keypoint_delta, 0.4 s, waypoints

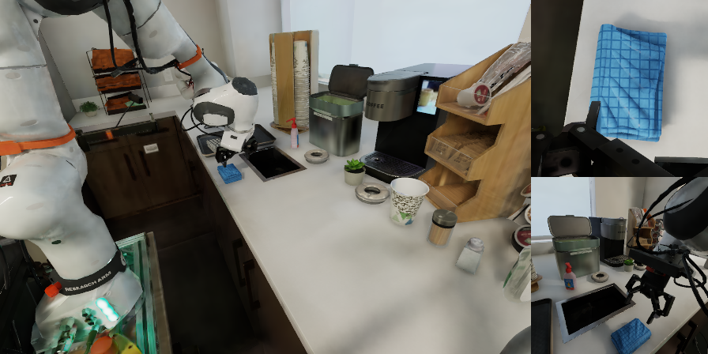R -148 414 860, -25 85 46, 87 -1 49, 88. Camera 484, -4 49 87, 100 9 0

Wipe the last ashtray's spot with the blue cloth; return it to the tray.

R473499491503497516514500496
